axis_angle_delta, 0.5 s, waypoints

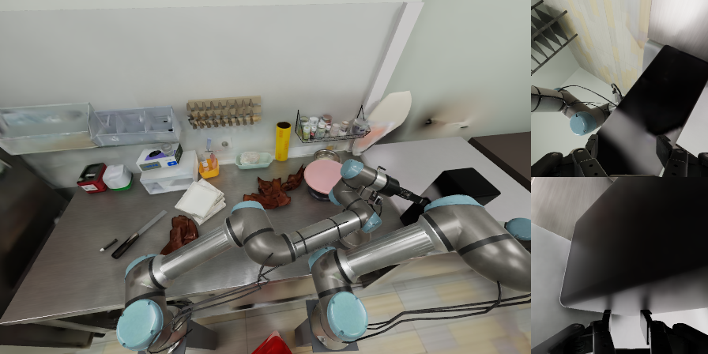R 379 -912 45, 57 53 -63, 70 8 71, 38. L 360 -669 269, -25 -91 -34, 81 0 -59, 70. Camera -84 -54 925, 66 -3 -75, -3 -100 0

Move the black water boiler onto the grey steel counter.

right position: -0.3 3.1 0.3; rotation: -0.99 -0.14 -0.03 3.4; gripper: 3.5
left position: 0.1 -0.7 -0.1; rotation: 0.73 0.29 0.62 0.1; gripper: 6.2
